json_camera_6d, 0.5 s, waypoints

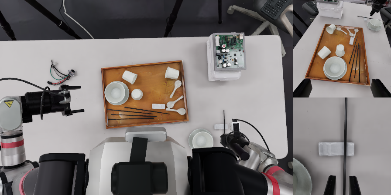R 443 213 1037, 0 -17 98, 100 -2 0, 17. L -287 7 808, 81 -9 58, 19 98 -12, 88. Camera 1106, 0 -5 -100
{"right": {"position": [0.443, 0.213, 1.037], "rotation": [-0.019, -0.984, -0.175, 1.000, -0.019, 0.001], "gripper": 0.017}, "left": {"position": [-0.287, 0.007, 0.808], "rotation": [0.551, -0.202, -0.810, 0.189, 0.975, -0.115], "gripper": 0.088}}

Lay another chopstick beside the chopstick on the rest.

{"right": {"position": [0.300, 0.177, 1.009], "rotation": [0.411, -0.907, -0.090, 0.910, 0.404, 0.087], "gripper": 0.018}, "left": {"position": [-0.287, 0.007, 0.808], "rotation": [0.551, -0.202, -0.810, 0.189, 0.975, -0.115], "gripper": 0.088}}
